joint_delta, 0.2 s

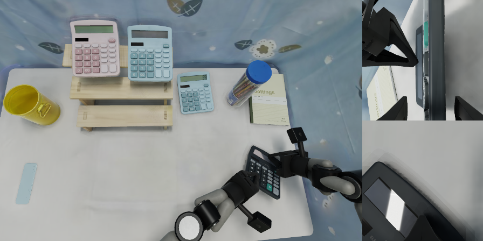R joints 19 53 10 -114 53 60 -10, 367 -319 25, 34 29 -89, 11 -96 -27, 0. L joints 12 16 -52 -102 -80 -9 -27, 304 -220 68, 31 -81 -50, -46 33 -82, 36. Camera 328 37 649, 28 -9 -96, -7 -99 8

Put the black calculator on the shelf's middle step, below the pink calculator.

L498485501522489498511499
